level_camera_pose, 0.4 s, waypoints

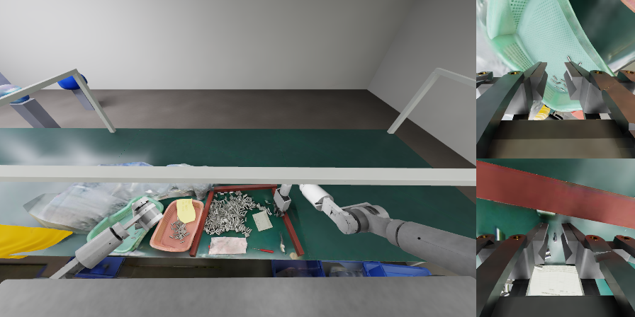R 238 950 487, 0 100 0, 36 0 -93, 18. L -535 827 384, -49 84 21, 34 41 -85, 23. Base. Camera 966, 0 70 72, 100 1 0
R560737372500600500536500407018 L366707346451584521534541415023 B500500500

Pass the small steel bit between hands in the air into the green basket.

R559738372500600500536500407000 L366707346451585521534540415023
